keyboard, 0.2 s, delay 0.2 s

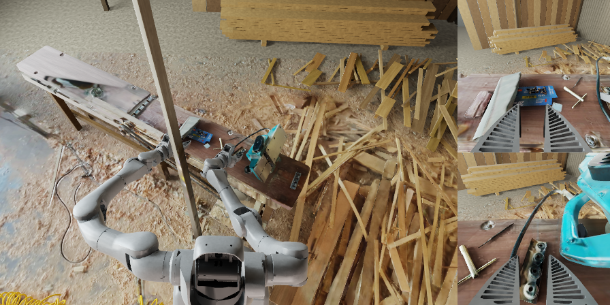R 71 1329 878, 43 61 66, 85 -1 -53, 48. L -220 1227 891, 41 53 75, 88 0 -48, 41. Camera 1346, 1 83 55, 100 -2 0

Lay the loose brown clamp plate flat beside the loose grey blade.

R> x1
